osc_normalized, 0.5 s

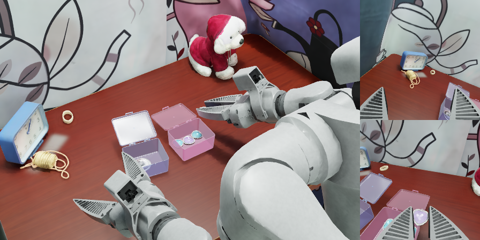R 348 -106 94, 83 24 -51, 28 -96 1, 27. L 218 257 181, 94 0 -35, 12 -94 33, 119. Base. Camera -455 547 1004, 60 -43 -68, -58 -81 0

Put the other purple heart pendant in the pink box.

[-0.013, 0.055, 0.029, 0.004, -0.048, -0.093, 0.99, 0.000, 0.000, 0.000, 0.000, 0.000, 0.000, -0.98, 0.000, 0.000, 0.000]
